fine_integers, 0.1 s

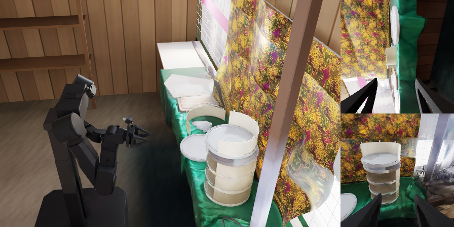R 487 -259 421, 98 -16 -7, -16 -99 0, 49. L 330 162 91, 98 4 -21, -21 -1 -98, 59. Base. Camera 506 -1488 1397, 6 82 -56, 100 -7 0
48729,-25878,42073,22090,-1812,20626,4943,32988,16175,9097,-13857,13297,-10780,5851,0,0,0

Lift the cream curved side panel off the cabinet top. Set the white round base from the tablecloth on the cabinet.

48728,-25885,42066,22117,-1803,20617,4964,32990,16184,9092,-13867,13281,-10770,6005,995,-4,-31
